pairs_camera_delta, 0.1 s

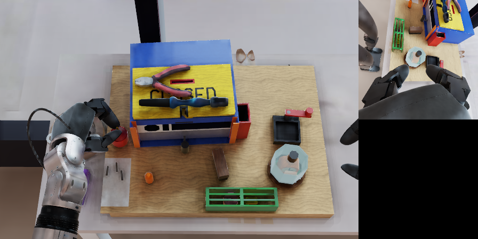R 270 54 756, -62 11 78, 1 -99 15, 30, tips -12 57 127, -12 95 125, -47 34 57. L -121 20 901, 81 10 57, -16 -91 38, 5, tips 21 72 117, 25 83 122, 51 33 44. Camera 892, -1 -45 -89

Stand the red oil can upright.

R: position x=+0 y=+0 z=+0 rotation rx=+0.0 ry=+0.1 rz=+0.0 grip=+6 thumb thumb_x=+0 thumb_y=+1 thumb_z=+0 index index_x=+0 index_y=+0 index_z=+0 | L: position x=+0 y=-4 z=-3 rotation rx=+1.0 ry=+0.0 rz=+0.0 grip=-5 index index_x=+0 index_y=+0 index_z=+0
